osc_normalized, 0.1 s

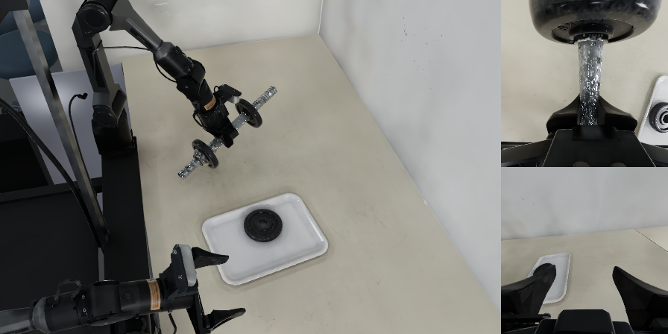R 177 -280 182, 94 9 -32, 5 -99 -14, 100. L 278 215 67, 33 -5 -94, 42 -89 19, 22. Camera 98 -745 994, 17 66 -73, 97 -25 0

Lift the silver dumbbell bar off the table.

[0.000, 0.000, 0.000, 0.000, 0.000, 0.000, -1.00, -0.003, 0.000, -0.003, 0.000, 0.000, 0.000, 1.00]
